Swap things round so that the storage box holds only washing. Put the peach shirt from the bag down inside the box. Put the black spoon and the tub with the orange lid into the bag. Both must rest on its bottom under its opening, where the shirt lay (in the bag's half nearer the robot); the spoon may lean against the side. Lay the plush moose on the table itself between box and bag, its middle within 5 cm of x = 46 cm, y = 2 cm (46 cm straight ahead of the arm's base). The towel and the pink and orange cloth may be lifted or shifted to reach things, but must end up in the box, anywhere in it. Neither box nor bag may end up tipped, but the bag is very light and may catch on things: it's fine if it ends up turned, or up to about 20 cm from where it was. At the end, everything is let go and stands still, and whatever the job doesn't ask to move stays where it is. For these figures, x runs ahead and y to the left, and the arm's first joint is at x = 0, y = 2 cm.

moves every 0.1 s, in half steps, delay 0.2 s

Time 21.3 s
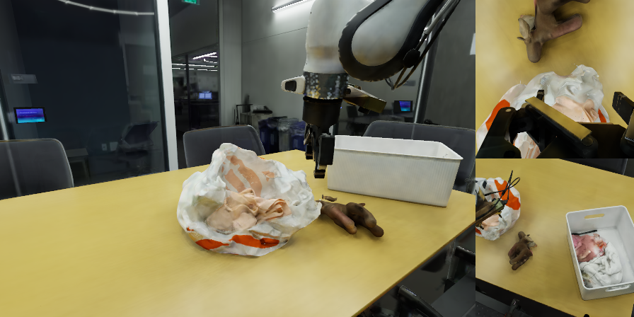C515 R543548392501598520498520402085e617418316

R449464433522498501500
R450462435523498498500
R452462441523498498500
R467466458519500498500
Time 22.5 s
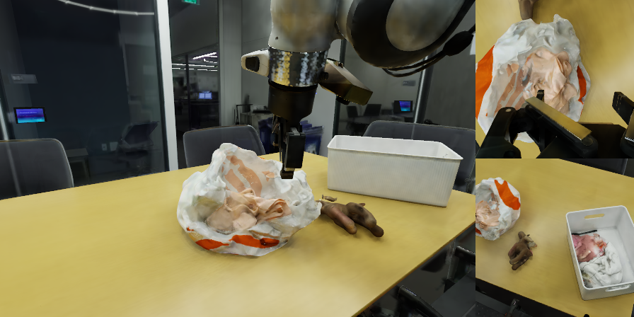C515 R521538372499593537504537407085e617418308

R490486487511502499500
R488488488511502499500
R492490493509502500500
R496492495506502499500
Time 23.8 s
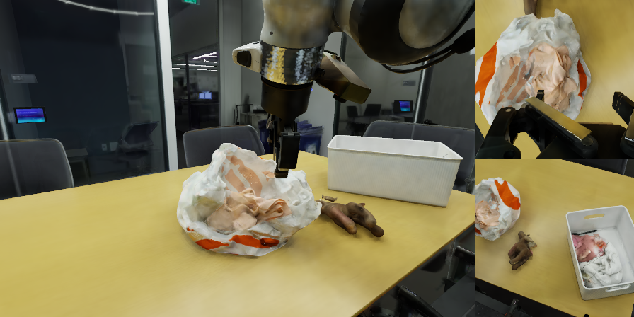C515 R518536369499591542504542410085e616418307

R502498504
hold
hold
hold
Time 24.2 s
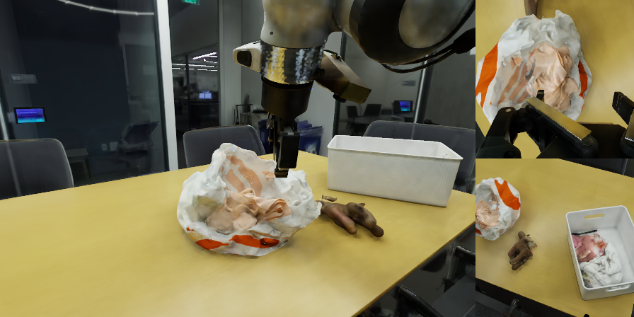C515 R519536369499590543504543410085e616418307

R500526513503500501500
R500552529507500501500
R499578540509500500500
R496600544507500501500
R493610541504500503500
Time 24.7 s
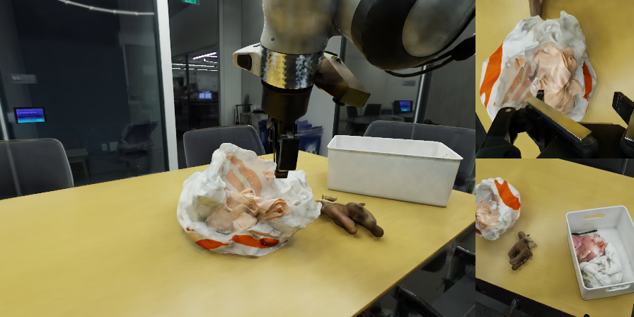C515 R519537372500588547504547412085e615418309

R487594528
R481588526496500506500
R478582528494500507500
R479578530494500507500
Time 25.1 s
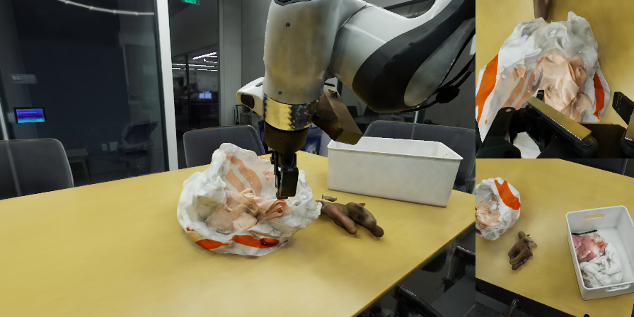C515 R521550379501585552505552415085e608420320

R481576526492500506500
R483568521491500504500
R485552509491500504500
R486542507491500504500
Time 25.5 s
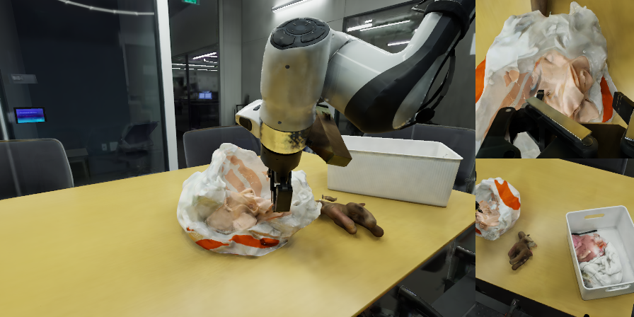C515 R520559384501585553505553415085e603423331

R487536506494500505500
R489532505494498505500
R493532503494498505500
R492532502493500503500
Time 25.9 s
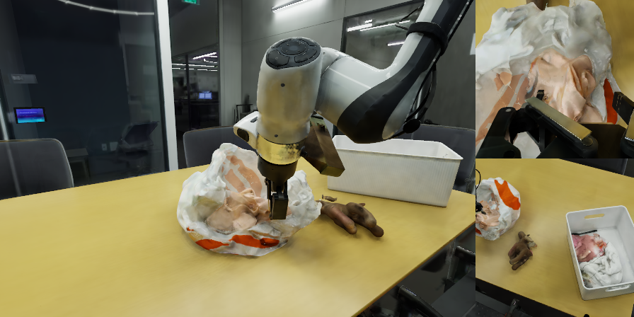C515 R519564387500585552504552415085e600426337

R492532502493500503500
R492530502493500503500
R493528499494500505500
R494522496494500505460
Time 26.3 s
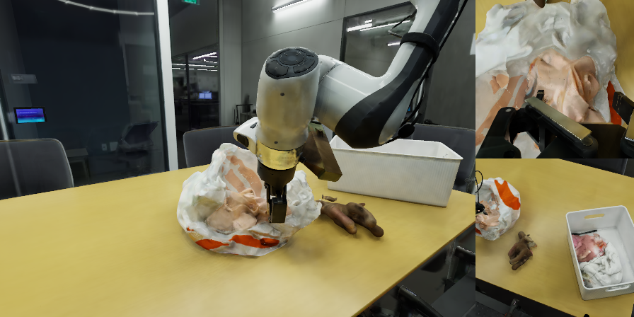C515 R519567389500585552504552415085e598428339

R495518494494498505460
R494514492493498503460
R493512490493498503460
R493510490493500503460
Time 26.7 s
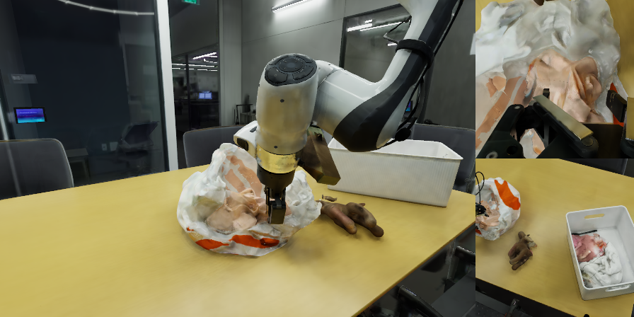C515 R519569390500585552504552415068e598429341

R495512489493498503460
R495512489493500503460
R499512489495500503463
R503512492496500500464
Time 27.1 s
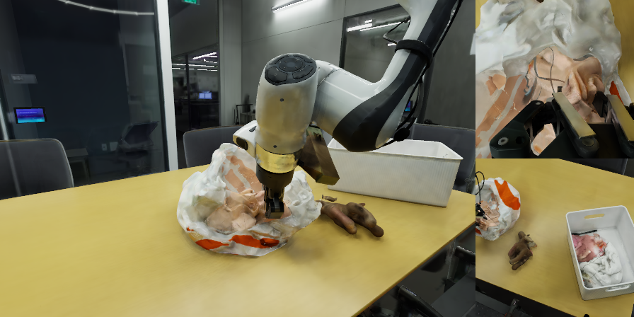C515 R518569389499585552504552415037e598429341

R506512493496500500465
R506512493496500500465
R506512493497500499465
R506512493
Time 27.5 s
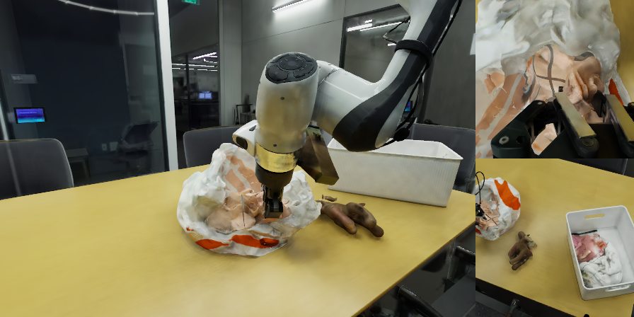C515 R517569389498586551504551414035e598429341

R506512493
R506510493
R506510495
R506510495
R506510495
R506510495
R506510495
R506510495
R506510495
R506510495
R506510495
R508494485
R508476474
R509460467
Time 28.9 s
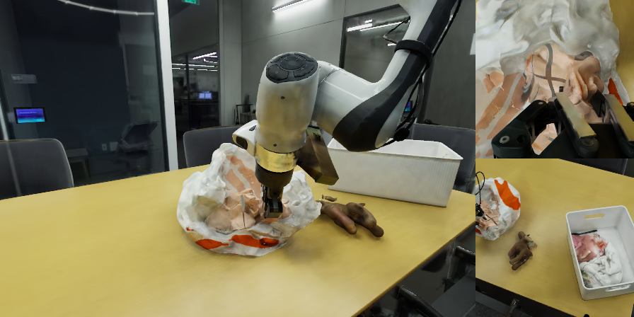C515 R517569389498586551504551414033e598429341

R513444461498500496469
R521430459500500496473
R524420458503498496477
R527404454503498496477
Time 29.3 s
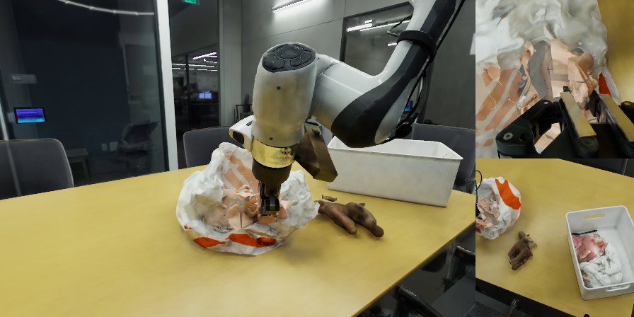C515 R515566385498587549502549413023e599427338

R528392452505498496477
R529382449505498497490
R530378451507498497490
R533374453505496496490
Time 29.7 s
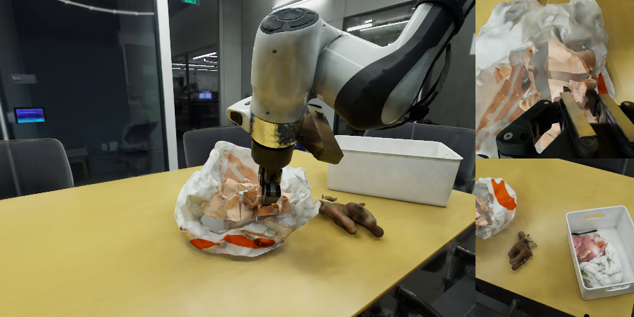C515 R515556378498588547502547412023e603423329

R533372458502496495490
R535356466490498493490
R534342473480498494490
R537334498469498495490
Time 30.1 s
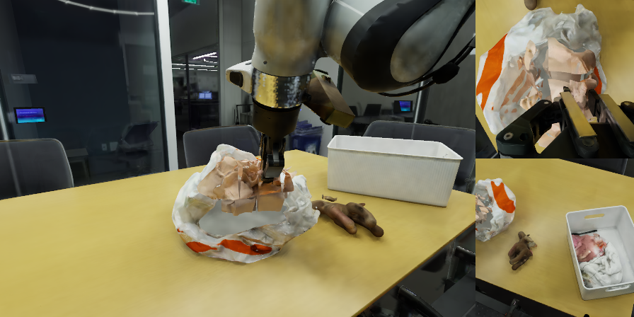C515 R515541372497589545502545411023e612419314

R535332519461496496490
R537370542467494496490
R537412556474492497490
R535448561480492496490
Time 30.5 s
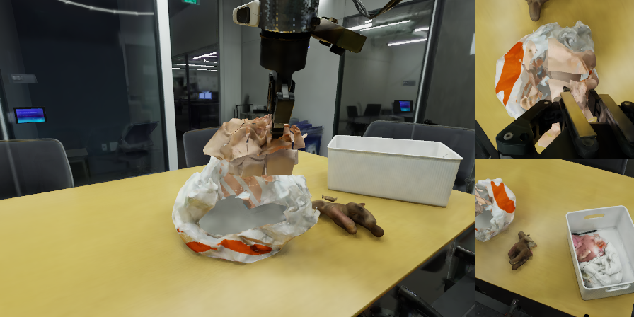C515 R519518374499595532501532405023e622418304

R527472538485492496490
R524482542485494496490
R523484549485494496490
R528484564486494498490
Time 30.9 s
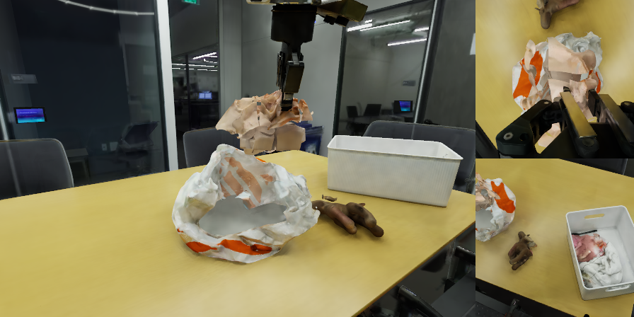C515 R524510385499597525502525403023e624418306

R522484552486494498490
R522486556486494498490
R523488558486494498490
R524488566486494498490
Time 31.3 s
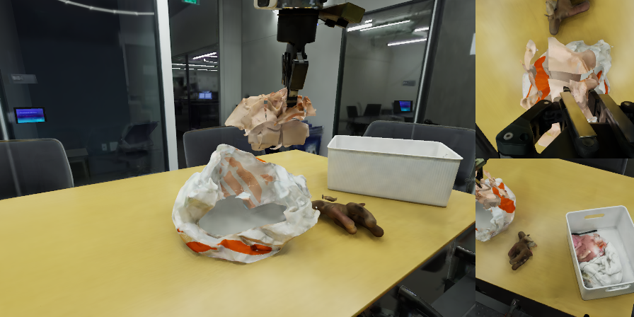C515 R529509395500598522503522402023e622417309

R519488551487494500490
R519490555487494500490
R518490558485494501490
R522490567485494501490
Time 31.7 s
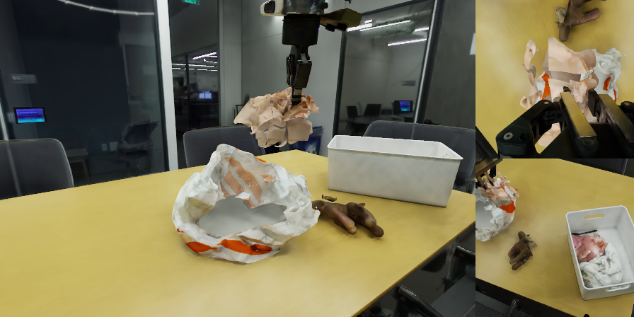C515 R533509406500598519503519402023e620418314

R516490554487494500490
R516492557487494500490
R515492559485494501490
R519490568485494501490
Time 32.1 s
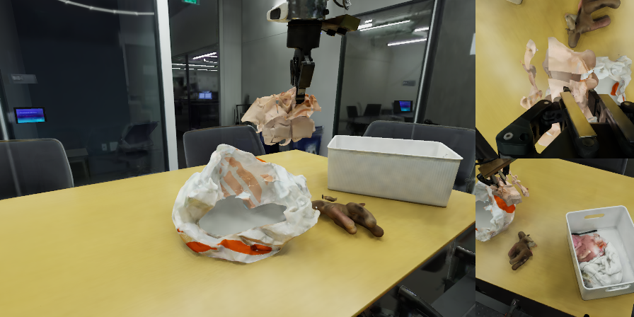C515 R538509417500599516503516401023e618418320

R515490555485494501490
R513502556486494502490
R511514557486494502490
R514522562486492502490
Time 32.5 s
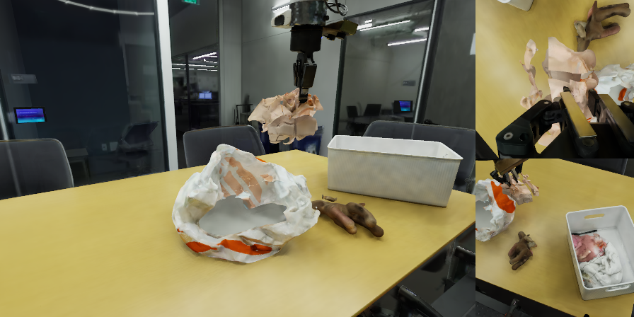C515 R543509428501599512504512401023e615420327

R509518549486492502490
R509524551486494502490
R508528554486494502490
R510532559486494502490
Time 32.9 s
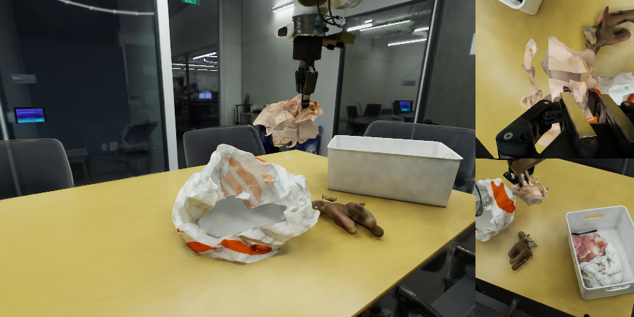C515 R547514438501600509504508400023e612422335

R506524546486494502490
R503538539488494503490
R497550530488494503490
R496564529488494503490
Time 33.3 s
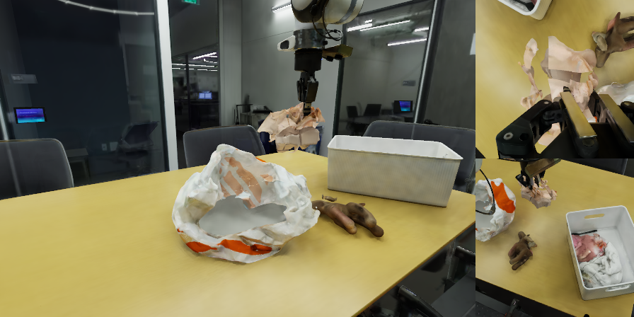C515 R551520447502600505504505400023e609426343

R492550521491494504490
R487556515494494507490
R483564506496494506490
R481574498498494505490
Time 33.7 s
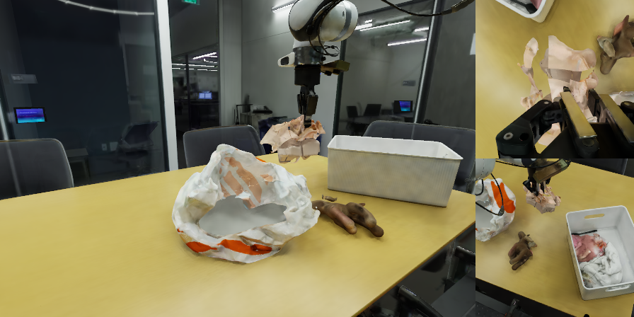C515 R553530451503600501505501400023e607430350

R485560492498494505490
R488566488498494505490
R490568487498494505490
R492576488498496505490
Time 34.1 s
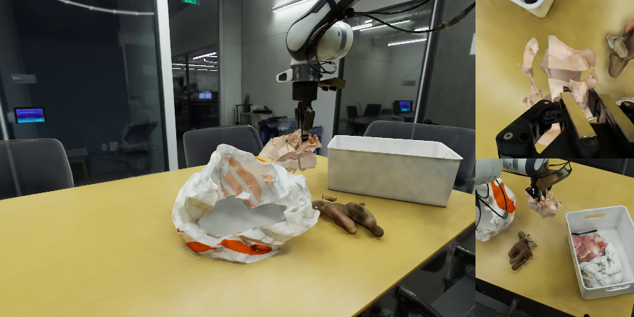C515 R552541453503600501505500400023e605433354

R494554487498496505490
R495552489497496504490
R495544489
R495542489
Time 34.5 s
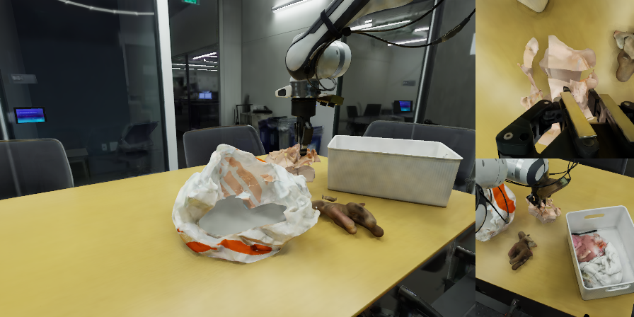C515 R551553453502600500505500400023e603436358

R495528489
R495526489
R496520491
R496518491
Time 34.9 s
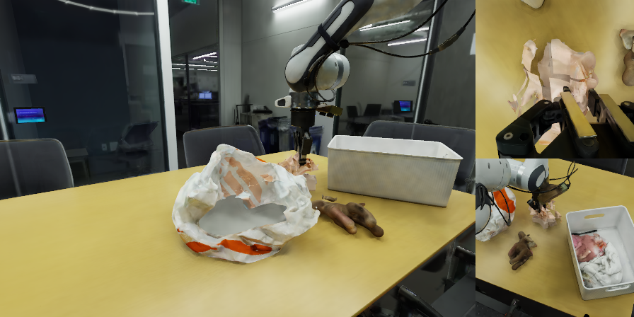C515 R551560453502600500505499400023e602439360

R498516490
R498516490
R498514490
R498514490
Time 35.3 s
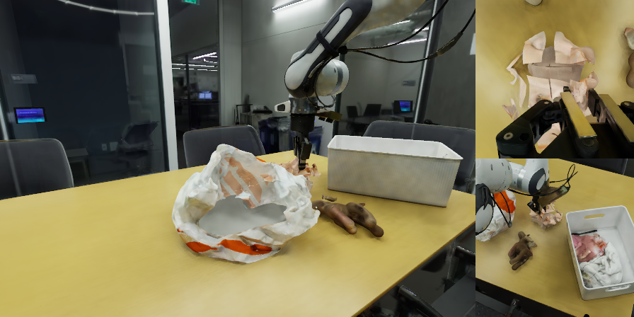C515 R551564453502600500505499400023e601440362

R498512490
R498506490501496502540
R499504489501496502540
R499502489501496502540
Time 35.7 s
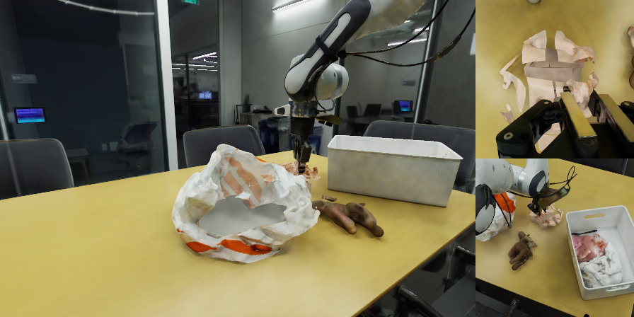C515 R551566453501600500506500400023e601441363

R499498489501496502540
R499496489499496503540
R499494489498496501534
R499494489498496501526
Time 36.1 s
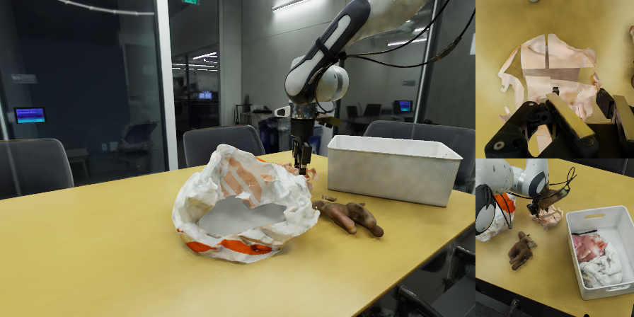C515 R551567453501600500506500400054e601441363

R500492491498498501517
R498492492498498501508
R498492492
R498492492
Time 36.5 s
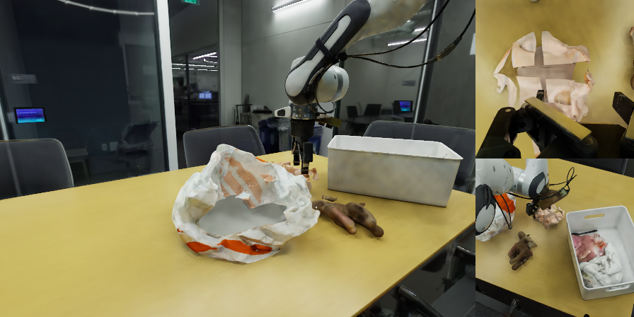C515 R551567453501600500507500400085e601441363

R498494492
R499496494
R497498495
R498500496
